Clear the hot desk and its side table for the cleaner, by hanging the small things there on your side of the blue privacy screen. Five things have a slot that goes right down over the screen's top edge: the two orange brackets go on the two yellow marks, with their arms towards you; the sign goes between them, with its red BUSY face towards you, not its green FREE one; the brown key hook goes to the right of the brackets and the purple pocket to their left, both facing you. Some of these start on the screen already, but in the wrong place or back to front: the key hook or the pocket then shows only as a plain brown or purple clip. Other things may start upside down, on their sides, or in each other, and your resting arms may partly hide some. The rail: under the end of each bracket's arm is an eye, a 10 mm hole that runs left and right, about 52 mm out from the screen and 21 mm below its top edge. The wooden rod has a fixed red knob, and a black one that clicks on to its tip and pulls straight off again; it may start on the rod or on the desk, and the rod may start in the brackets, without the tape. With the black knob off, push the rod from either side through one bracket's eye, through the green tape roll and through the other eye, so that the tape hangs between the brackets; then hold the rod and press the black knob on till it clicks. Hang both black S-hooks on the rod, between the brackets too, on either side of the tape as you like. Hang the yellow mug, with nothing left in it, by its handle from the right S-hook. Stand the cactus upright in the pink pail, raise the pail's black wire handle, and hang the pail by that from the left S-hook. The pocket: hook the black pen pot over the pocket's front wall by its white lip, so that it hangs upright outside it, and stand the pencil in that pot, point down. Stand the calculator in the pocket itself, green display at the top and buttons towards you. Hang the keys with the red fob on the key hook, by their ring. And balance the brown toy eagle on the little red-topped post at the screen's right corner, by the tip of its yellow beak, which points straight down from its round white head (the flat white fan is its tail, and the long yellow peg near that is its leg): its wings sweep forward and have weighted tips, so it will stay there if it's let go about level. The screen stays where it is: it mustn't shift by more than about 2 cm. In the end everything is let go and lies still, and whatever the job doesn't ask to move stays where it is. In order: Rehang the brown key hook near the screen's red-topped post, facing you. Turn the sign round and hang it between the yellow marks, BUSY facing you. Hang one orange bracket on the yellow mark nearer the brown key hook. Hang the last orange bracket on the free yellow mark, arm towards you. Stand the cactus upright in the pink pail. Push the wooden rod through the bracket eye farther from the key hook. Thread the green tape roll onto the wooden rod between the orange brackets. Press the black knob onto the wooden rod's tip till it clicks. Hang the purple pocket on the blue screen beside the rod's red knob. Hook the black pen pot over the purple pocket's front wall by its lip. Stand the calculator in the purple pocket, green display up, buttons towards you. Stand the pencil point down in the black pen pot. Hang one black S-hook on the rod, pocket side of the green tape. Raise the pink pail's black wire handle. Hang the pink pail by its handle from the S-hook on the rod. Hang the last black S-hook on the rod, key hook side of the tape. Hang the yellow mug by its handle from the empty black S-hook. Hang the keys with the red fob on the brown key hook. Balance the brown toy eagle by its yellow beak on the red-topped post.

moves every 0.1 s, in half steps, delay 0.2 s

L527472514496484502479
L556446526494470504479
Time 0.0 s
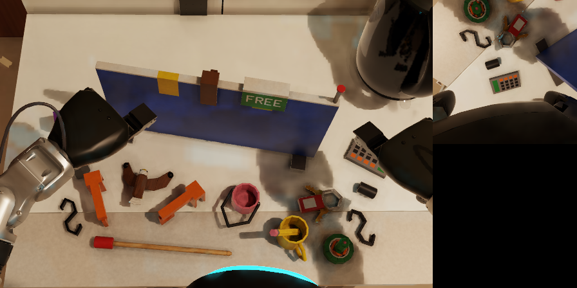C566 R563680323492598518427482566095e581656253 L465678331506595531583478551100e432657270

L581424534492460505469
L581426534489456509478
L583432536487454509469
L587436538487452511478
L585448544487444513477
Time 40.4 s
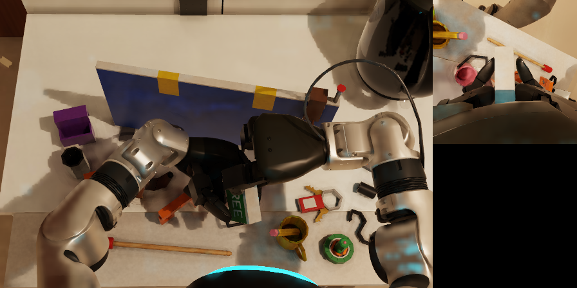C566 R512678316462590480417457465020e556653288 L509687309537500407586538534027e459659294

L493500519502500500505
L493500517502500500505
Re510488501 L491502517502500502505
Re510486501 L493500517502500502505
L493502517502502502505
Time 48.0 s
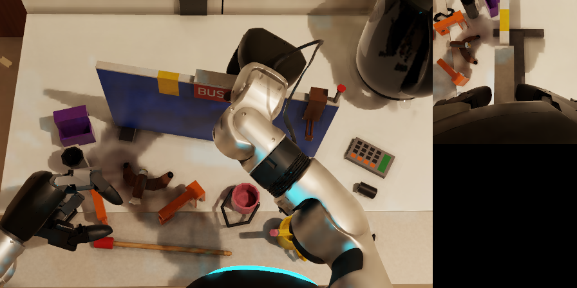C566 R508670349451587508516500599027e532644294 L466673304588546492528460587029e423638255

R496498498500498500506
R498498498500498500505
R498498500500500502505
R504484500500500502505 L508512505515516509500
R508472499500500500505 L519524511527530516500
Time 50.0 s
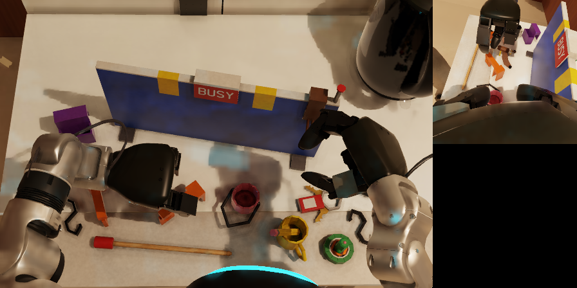C566 R534669317416554508495477597029e567671258 L485699316527596504587477457029e445658287

R557510426520484521500 L519522513533538516500
R560514423518486523500 L515512507521526508500
R562512421520486523500 L510504501508514503500
R553508430518486521500 L508496501502506500500
R546506440515488519500 L508492503
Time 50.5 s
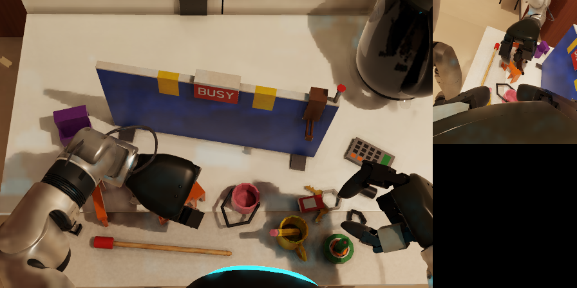C566 R546673302408540505489464593029e564675237 L487704317519597517577496437029e448656291

R529502462509494513500 L510492503e501480510
R516500479505498508500 L510492501e501482510
R507500487 L508494499
R503502490 L506502496
R503500492 L504498502
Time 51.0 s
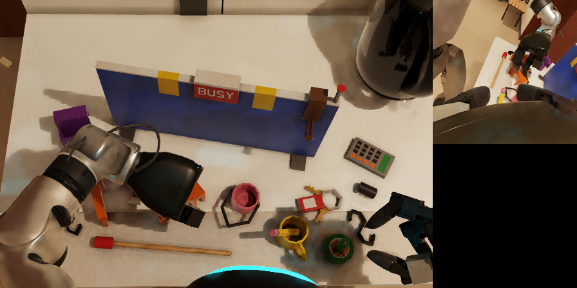C566 R551673295406533502487456589029e563675232 L487703318519597517576496435029e448654292

R503500492
R504500494
R502500496
hold
hold
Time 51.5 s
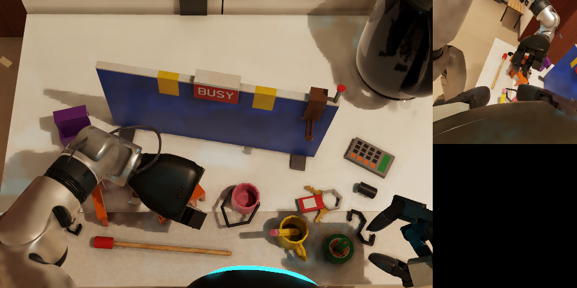C566 R552673294405532503488456589029e563675231 L488703318520597517576496435029e448654292

hold
hold
L503512508
L505524518
L503532520
L497532518
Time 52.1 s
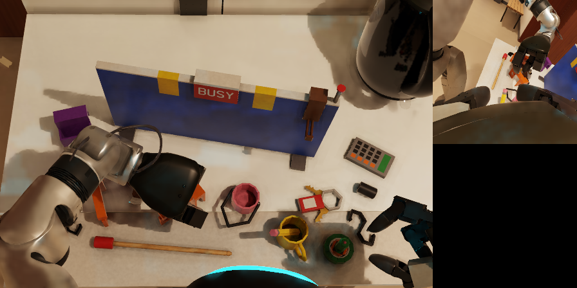C566 R552673294405532503488456589029e563675231 L489705319521596517576495435029e450654292

L493520511502500504477
L494510504502502504477
L494504500500502502485
L496504498500502502495
L496504498500502502495
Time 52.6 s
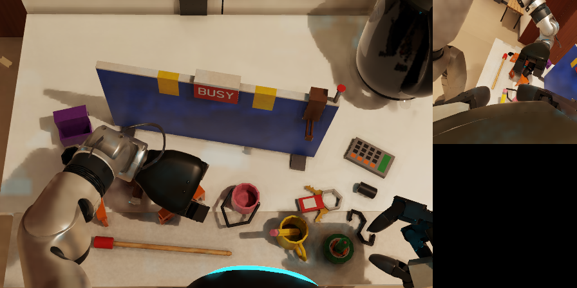C566 R552673294405532503488456589029e563675231 L489708321520596518576496436013e454655294

L498502498500502502495
L498480496500496502490
L499458492500490502490
L515426489498478496490e447462490
L537404489497472492490e451462488
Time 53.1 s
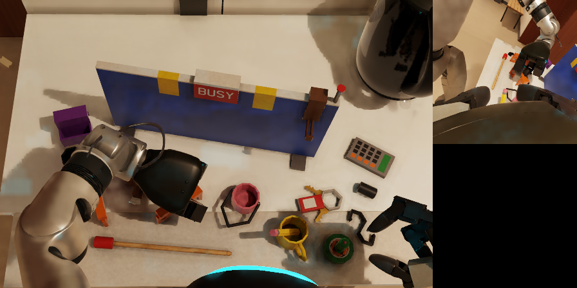C566 R552673294405532503488456589029e563675231 L487706321516597519578499437013e452654293

L552390494495468490490
L564382503495470488490
L568372521495468490490
L569366533497468490490
L571372543495466490490
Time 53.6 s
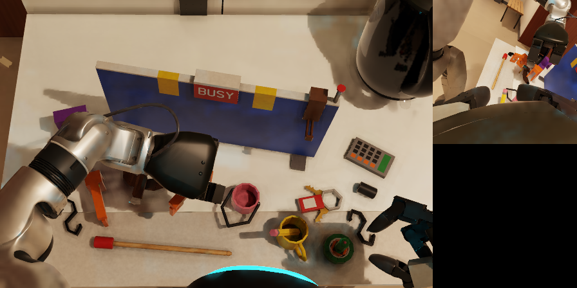C566 R552673294405532503488456589029e563675231 L495685323511597524591500458013e446646293

L574378549497466490490
L562402550495468490490
L545428545495470492490
L531454534496478494490
L524466526496482494490
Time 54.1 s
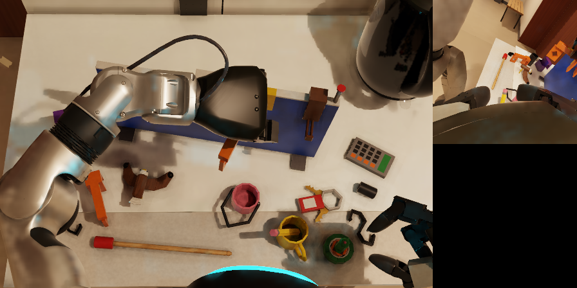C566 R552673294405532503488456589029e563675231 L509662333508596526598498479013e454638299

L520472523498486496490
L522474520498486496490
L518478523500486496490
L518482521500486494490
L511486515500492494490
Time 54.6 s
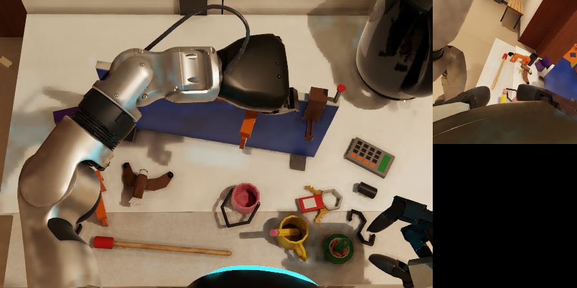C566 R552673294405532503488456589029e563675231 L514658339505596526600498490013e460635301

L511488513500492496490
L511490513500492496490
L511490511500492496490
L507492514502490498490
L507494514502490498490
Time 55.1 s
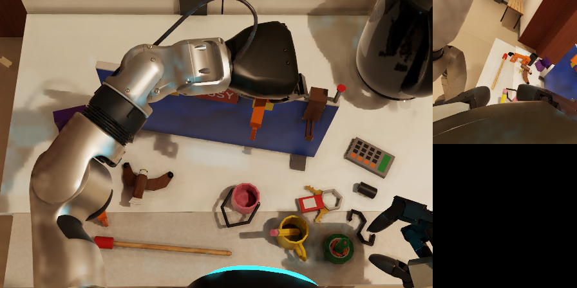C566 R552673294405532503488456589029e563675231 L516657341504597526600496496013e462635301

L507498514502490498490
L507500512502492498490
L505498508502494498490
L504496504
L504496502
